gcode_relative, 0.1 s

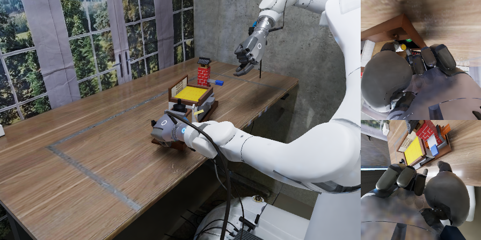R 392 -153 187, 70 16 -69, 24 -97 2, 35, tips -71 -138 230, -68 -182 230, -38 -144 129, -10 -143 128, 2 -156 117. L 451 185 38, 23 -55 -80, 92 38 0, 24, tips -62 147 221, -61 178 221, -30 148 125, -9 148 127, 6 160 114. Camera -58 863 550, 51 -71 -48, -81 -58 0

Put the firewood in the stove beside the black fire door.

T1 G91 G1 X0.0 Y0.0 Z0.0 A0.0 B0.0 C0.0 S36.4
T2 G91 G1 X-1.1 Y0.8 Z0.1 A-3.5 B-1.3 C-1.2 S25.8
